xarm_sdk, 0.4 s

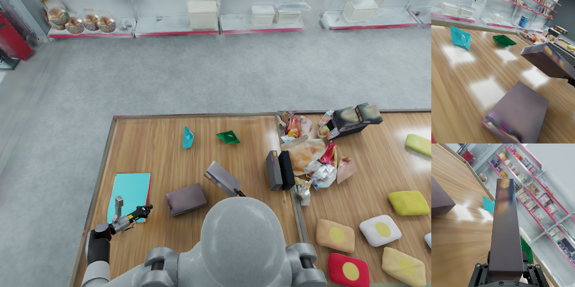R 368 -61 120, 83 56 4, 36 -57 74, 39. L 307 402 120, 58 -70 -42, -59 -72 38, 0. Camera 4 49 1332, 50 -1 -87, -3 -100 0
right.set_servo_cartesian([367.7, -60.7, 119.7, 87.3, -42.5, 125.9])
right.set_gripper_position(472)
left.set_servo_cartesian([307.0, 401.7, 119.6, 137.8, -55.3, -2.6])
left.set_gripper_position(0)

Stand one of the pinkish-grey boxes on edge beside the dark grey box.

right.set_servo_cartesian([389.0, -128.4, 129.0, 101.6, -59.2, 95.5])
right.set_gripper_position(0)
left.set_servo_cartesian([307.0, 401.5, 119.5, 137.9, -55.3, -2.7])
